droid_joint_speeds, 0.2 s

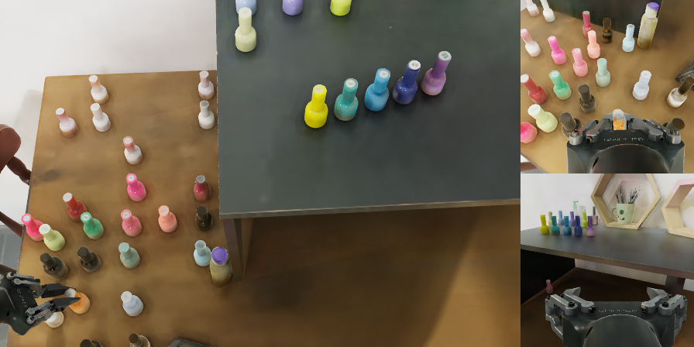R joints -105 67 100 115 30 -26 -72, 297 -469 299, 89 36 -28, 38 -93 1, 102. L joints -27 -1 104 -108 -50 8 27, 370 274 58, 32 -56 -76, -87 -50 0, 16. Camera 92 -15 986, 46 -2 -89, -5 -100 0

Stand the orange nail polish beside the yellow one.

[0.00, 0.00, 0.00, 0.00, 0.00, 0.00, 0.00, 0.00, 0.00, 0.00, 0.00, 0.00, 0.01, -0.02, -0.01, 1.00]
